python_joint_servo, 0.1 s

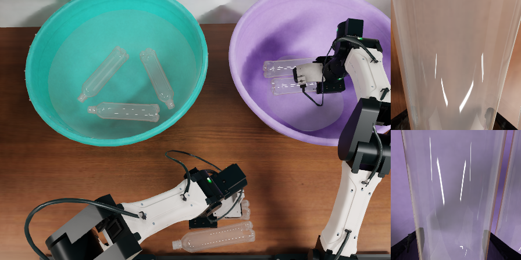R joints -10 139 117 -56 -5 -104, 513 -322 33, 21 5 -98, 97 8 22, 50. L joints -56 96 50 -46 0 31, 142 32 22, 0 1 -100, -100 -5 0, 55. Camera 19 34 900, 37 1 -93, -1 -100 -2
right.servo_j([-0.182, 2.430, 2.041, -0.985, -0.094, -1.822])
right.gripper.move(0.050)
left.servo_j([-0.985, 1.668, 0.880, -0.800, -0.007, 0.533])
left.gripper.move(0.055)

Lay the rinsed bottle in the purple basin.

right.gripper.move(0.063)
left.gripper.move(0.014)
